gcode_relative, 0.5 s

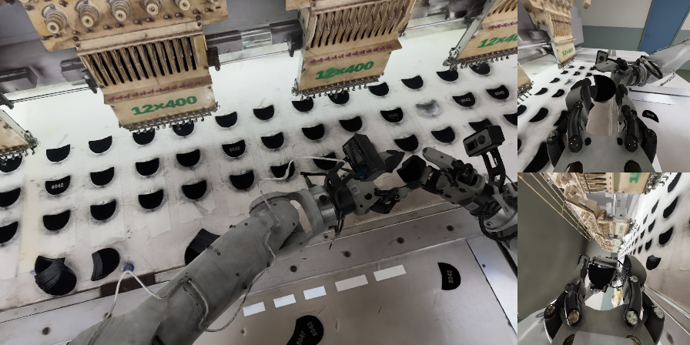R 422 -183 147, 69 69 21, 19 10 -98, 62. L 398 -148 155, 13 -99 11, -99 -12 3, 41. Camera 184 171 697, 45 -11 -89, -24 -97 0

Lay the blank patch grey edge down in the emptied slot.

T1 G91 G1 X-3.1 Y14.4 Z6.7 A0.5 B-1.0 C-0.5 S61.7
T2 G91 G1 X0.0 Y0.0 Z0.0 A0.0 B0.0 C0.0 S38.7
